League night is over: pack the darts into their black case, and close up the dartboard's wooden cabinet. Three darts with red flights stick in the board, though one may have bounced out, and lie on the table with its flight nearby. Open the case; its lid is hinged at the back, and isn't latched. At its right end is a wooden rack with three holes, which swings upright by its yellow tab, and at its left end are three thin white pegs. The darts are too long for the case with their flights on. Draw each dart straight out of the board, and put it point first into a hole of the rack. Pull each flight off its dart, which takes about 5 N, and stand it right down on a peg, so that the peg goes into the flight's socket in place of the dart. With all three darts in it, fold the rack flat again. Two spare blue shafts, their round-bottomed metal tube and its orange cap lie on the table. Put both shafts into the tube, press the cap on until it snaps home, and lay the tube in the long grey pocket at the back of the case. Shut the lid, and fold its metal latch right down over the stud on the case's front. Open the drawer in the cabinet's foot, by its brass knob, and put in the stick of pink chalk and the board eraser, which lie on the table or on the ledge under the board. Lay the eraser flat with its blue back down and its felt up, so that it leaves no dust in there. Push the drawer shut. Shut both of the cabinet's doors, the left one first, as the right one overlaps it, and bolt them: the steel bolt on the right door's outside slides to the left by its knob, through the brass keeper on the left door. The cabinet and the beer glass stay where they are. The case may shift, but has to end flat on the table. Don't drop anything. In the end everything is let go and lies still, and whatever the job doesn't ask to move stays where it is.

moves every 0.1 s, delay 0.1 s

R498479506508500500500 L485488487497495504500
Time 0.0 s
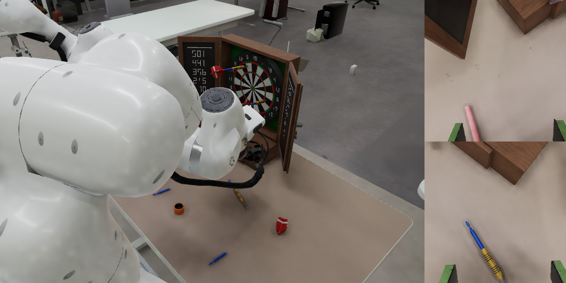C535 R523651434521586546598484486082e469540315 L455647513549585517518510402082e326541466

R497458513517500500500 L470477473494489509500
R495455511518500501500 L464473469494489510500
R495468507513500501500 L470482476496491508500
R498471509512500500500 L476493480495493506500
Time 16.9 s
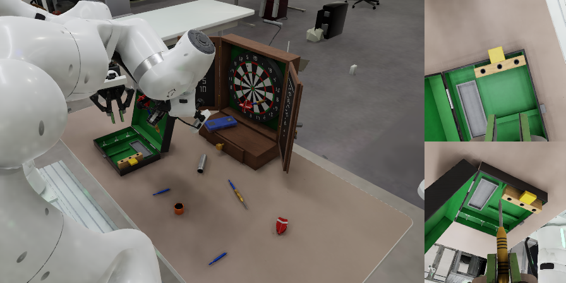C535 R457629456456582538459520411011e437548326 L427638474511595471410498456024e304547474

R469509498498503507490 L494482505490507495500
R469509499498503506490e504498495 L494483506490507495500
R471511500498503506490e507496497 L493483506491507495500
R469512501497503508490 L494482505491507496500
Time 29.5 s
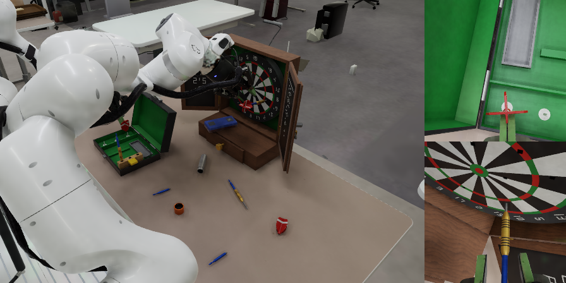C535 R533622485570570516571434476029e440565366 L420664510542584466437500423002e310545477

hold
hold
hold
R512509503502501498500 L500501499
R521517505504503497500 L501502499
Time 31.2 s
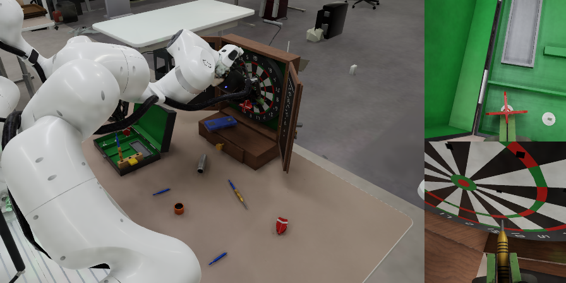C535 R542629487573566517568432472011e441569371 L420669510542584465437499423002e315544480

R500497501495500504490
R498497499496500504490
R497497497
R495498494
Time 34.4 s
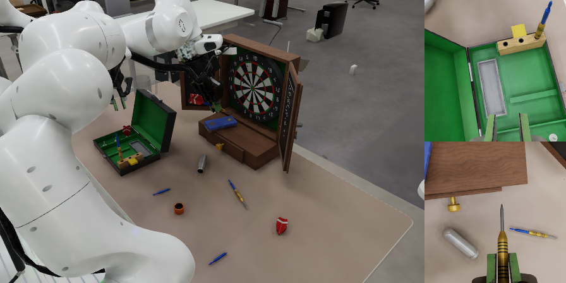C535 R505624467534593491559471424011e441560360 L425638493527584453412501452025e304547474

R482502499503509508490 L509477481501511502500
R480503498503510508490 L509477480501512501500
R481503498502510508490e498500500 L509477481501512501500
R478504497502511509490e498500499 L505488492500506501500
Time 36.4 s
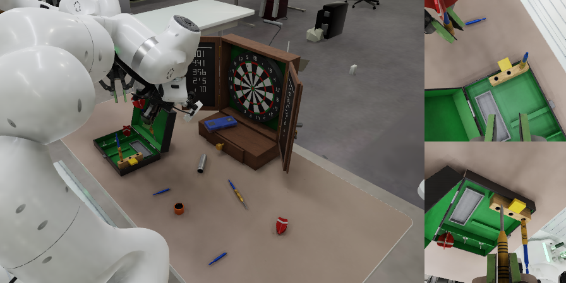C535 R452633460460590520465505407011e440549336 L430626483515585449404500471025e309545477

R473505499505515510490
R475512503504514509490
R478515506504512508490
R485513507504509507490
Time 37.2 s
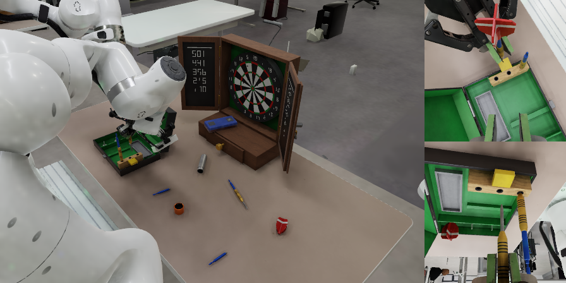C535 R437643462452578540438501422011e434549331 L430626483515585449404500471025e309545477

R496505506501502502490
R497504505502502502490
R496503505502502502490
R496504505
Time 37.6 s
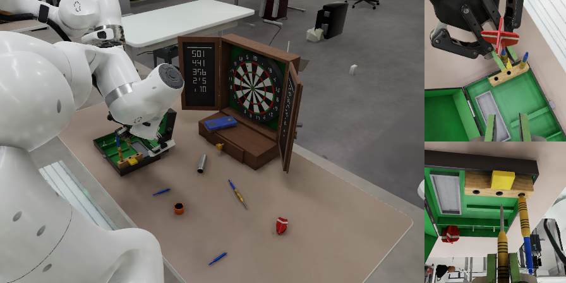C535 R436646463451577542435500424011e435550332 L430626483515585449404500471025e309545477

R497503505501501501490
R499500505e505498502
R499498503e505498500
R499498502
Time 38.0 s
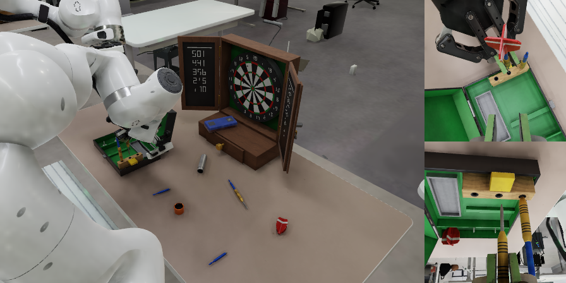C535 R435647464451576543434500425011e435550333 L430626483515585449404500471025e309545477

R500498501
R500498501
R500498502
R500498501
hold
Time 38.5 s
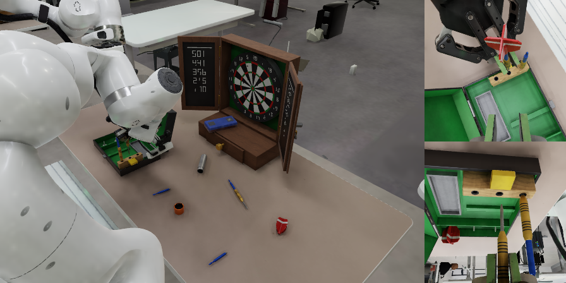C535 R435647464451576543434500425011e436549333 L430626483515585449404500471025e309545477

hold
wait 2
R499503501501500500490 L502501494500503500500
R498507501502500499490 L504502487500506500500
R498509501 L506503483500507500500
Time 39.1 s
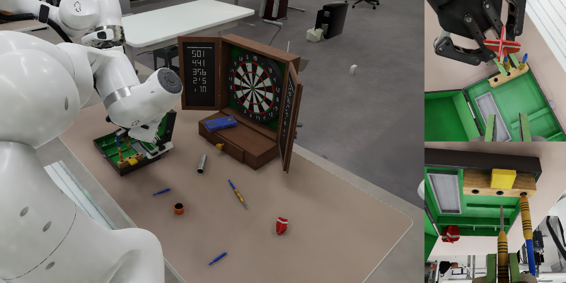C535 R434648464451575544434501425011e436549333 L430626481514585449403500474025e309545477

R499508502502501498490 L505502485500506500500
R500504502 L502501492500503500500
R500503501 L502501493500503500500
R500502500 L502501493500503500500
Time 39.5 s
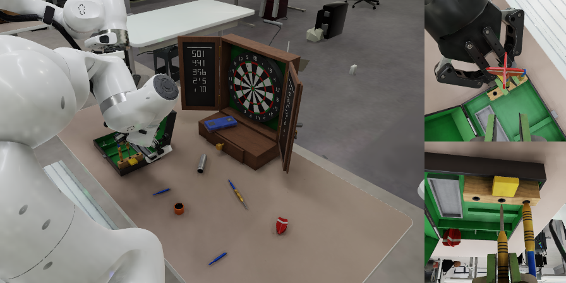C535 R434650465453575546434504425011e434550333 L432627476510585448402500481025e313544478

R500502501 L503501491500503500500
R500502501 L502501493500503500500
R500503501 L501500497
R501503501
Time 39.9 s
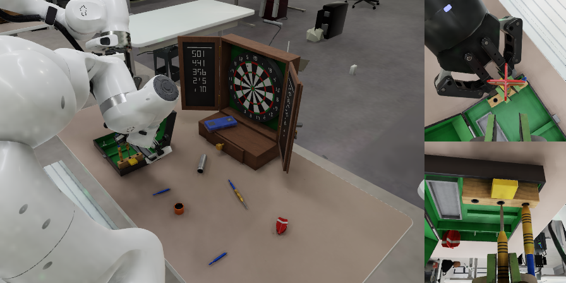C535 R434651465453575546434504425011e434550334 L433628473508585448401500485025e314544478

R501505501
R500507501
R500505501
R500502501
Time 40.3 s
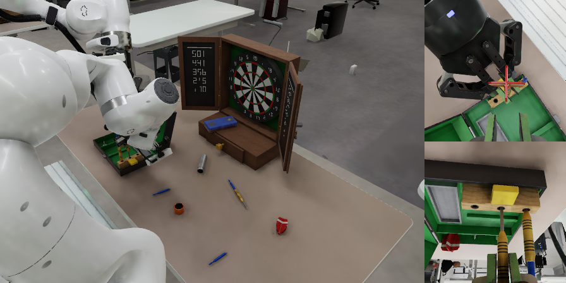C535 R434653464453575546434504425011e434551335 L433627473508585448401500485025e314544478

hold
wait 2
R500505501 L500509496
R500510501 L500517493
R500509501 L501517493
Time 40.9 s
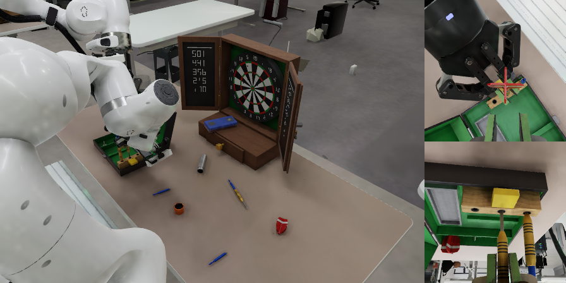C535 R434654465453575546434504425011e434551335 L433629472507585448401500486025e315544478

R500507501 L502512494
R500506501 L502509495
R500507501 L502511495
R500505500 L502510496
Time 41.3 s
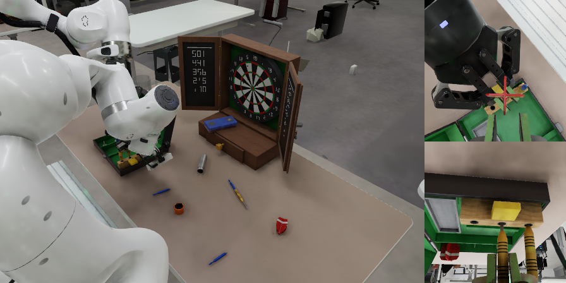C535 R434657465453575546434504425011e433552337 L433634469507585447401500486025e315543478

R500503500 L501504497
L501503496
L502503494
L502505493
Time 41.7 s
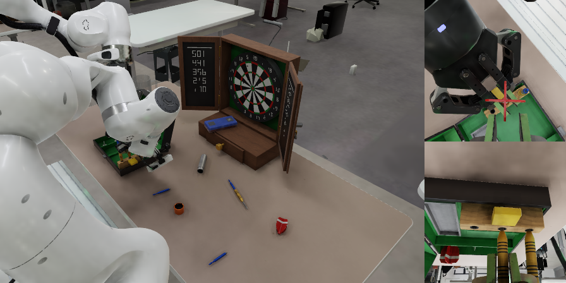C535 R434658465453575546434504425011e433552338 L433636468507585447401500486025e316543478

L502505494
L501503497500500500476
L501501498500500500476
L501501500500500500480
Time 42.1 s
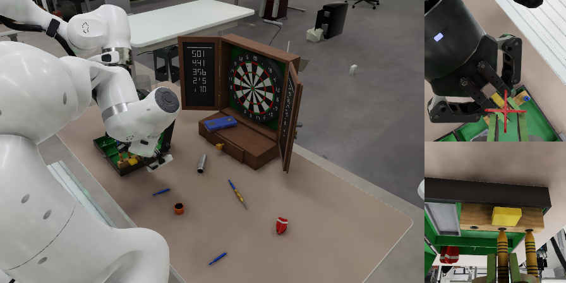C535 R434658465453575546434504425011e433552338 L434637466507585447401500486012e317543478

L501501500500500500489
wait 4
L500495500
L500489500
L500485500
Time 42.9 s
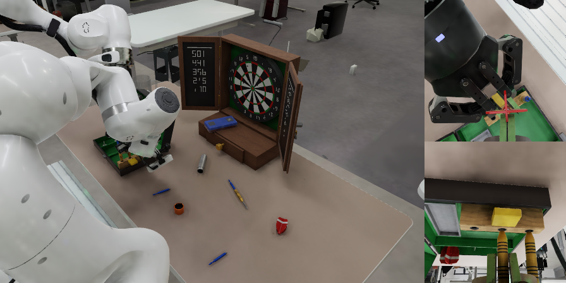C535 R434659465453575546434504425011e433552338 L434637466507585447401500486002e317543478

L500483500
L491483511501499500498
L483483522501498500498
L483486520
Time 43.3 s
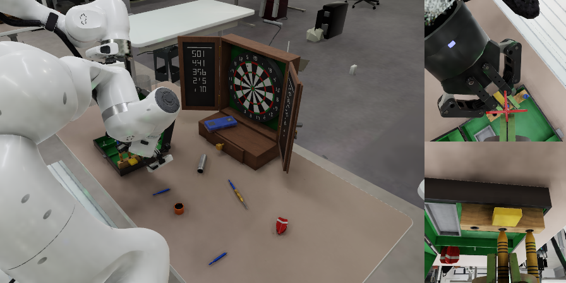C535 R434659465453575546434504425011e433552338 L433630469508585448401500485002e314544478

R499500500500500500514 L485501519500498500498
R499500500500500500512 L487516521500497501498
R500500500500500500512 L485519528500496500498
L484516527500496500498
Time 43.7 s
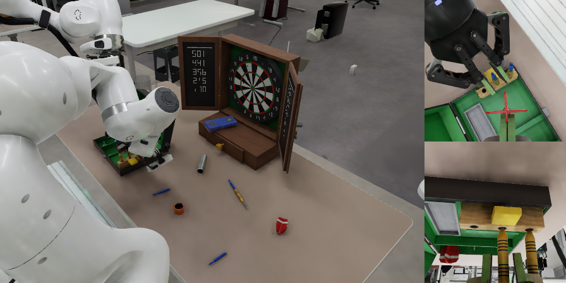C535 R434658465453575546434504425021e433552338 L427632478510585448402500481002e309545477

L484516525501495500498
L484517526500496499498
R505494495 L484517526500496499498
R510488491 L484516526500496500498
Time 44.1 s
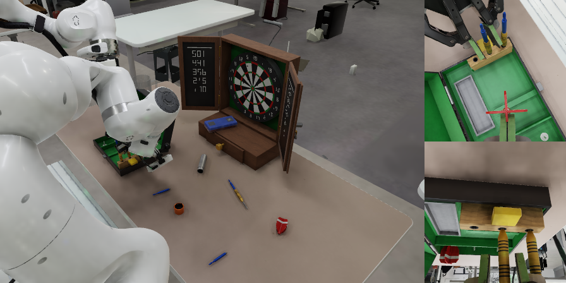C535 R434658465453575546434504425023e433552337 L420639489514584448403500474002e307546477

R512485487 L485516526501496500498
R513484485498500500500 L486520524500496500498
R515482484496501498500 L487524523500496500498
R512483486496500498500 L490521518
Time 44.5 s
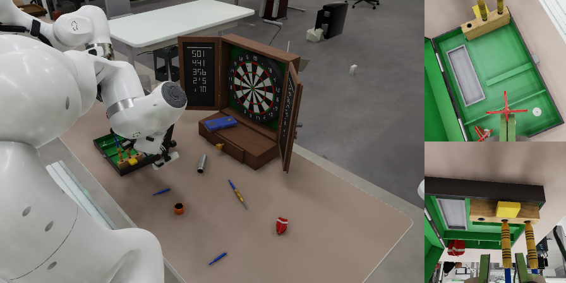C535 R440652460454576545433503426023e436549332 L414647500517584449405500468002e307546476

R516483486491502494500 L494522512500499500498
R523482484486504491500 L496526507500499500498
R515486490490502493500 L498521503
R516491493491502495506 L501519500
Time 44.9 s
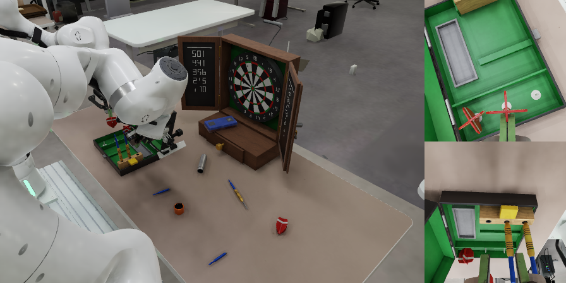C535 R447645455462585537431500428023e431551327 L411657505518585450406500466002e312545478

R529495490488504493506 L501522499
R523492493490503494506 L500521500
R520494495490502494500 L501508499
R528501493487504491500e504501515 L502495500
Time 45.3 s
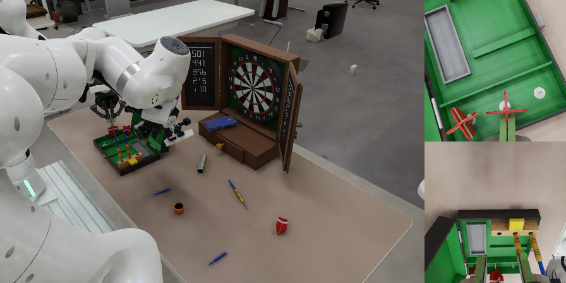C535 R456642452471592526427497431029e429552329 L412665505518585450406500466002e317543480

R524498496490503494500e505500513 L499497499
R521497498491502495500
R529503494488503492500
R523502497490503493500
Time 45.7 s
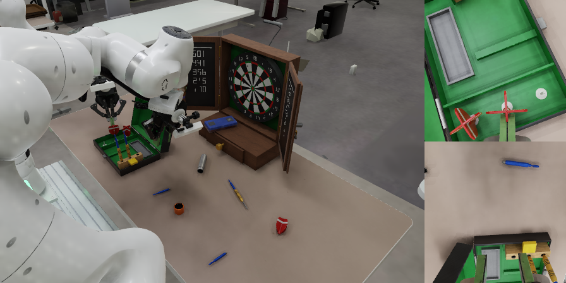C535 R467642450482598513424494436029e430553334 L412664505518584450406500466002e316543480

R522501499491503494500
R528505495488503492500
R523505497490502494500
R522503500491503495500
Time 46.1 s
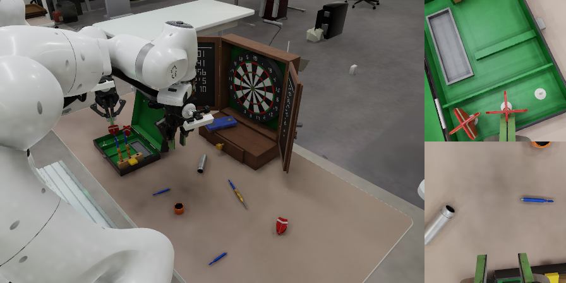C535 R479644448493600496420492441029e430556344 L412664504518584450406500466002e316544480

R527506496488504492500
R522506498490502493500
R523506501491502494500
R526506497488504492500
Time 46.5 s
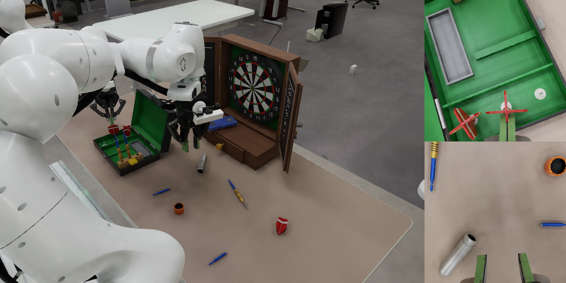C535 R487646447502599484417493445029e432560353 L412664504518584450406500466002e316544480

R522507498490503494500
R522508501491502494500
R524508497489503492500
R521508498490503494500
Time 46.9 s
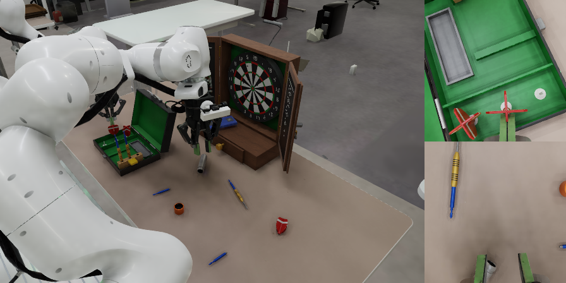C535 R497649446511595470414494450029e433566363 L412664504518584450406500466002e316544480

R521511501491503494500
R523509498489503493500
R519509498490502494500
R518513501491502495500
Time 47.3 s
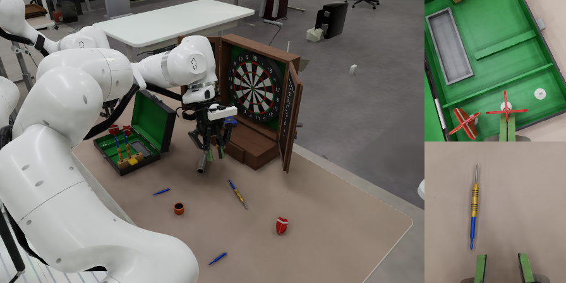C535 R507655444518587455411495455029e435575373 L412664504518584450406500466002e316544480

R513509498492503495500
R516512497491503493500
R511509500495501496500
R505504500496501497500
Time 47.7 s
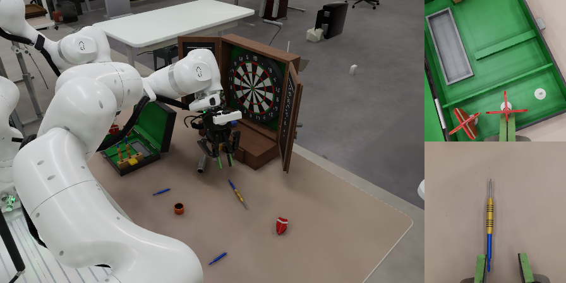C535 R513660443523580444409498459029e438584381 L412664504518584450406500466002e316544480

R503503498496502498500
R506508498495501497500
R507508500496501497500
R503503500497501498500
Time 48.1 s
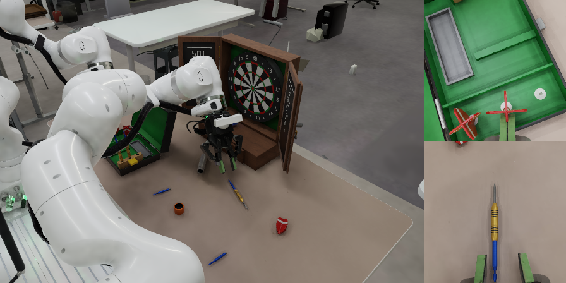C535 R515664442525575439408499461029e439589384 L412664504518584450406500466002e316544480

R502502499497501498500
R505504499497501498500
R504505499497500498500
R503502500
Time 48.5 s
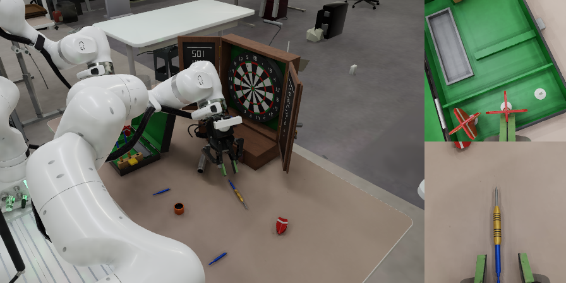C535 R516666442526572435407499462029e440592386 L412664504518584450406500466002e316544480

hold
R500498501
R500498501
R500498501
hold
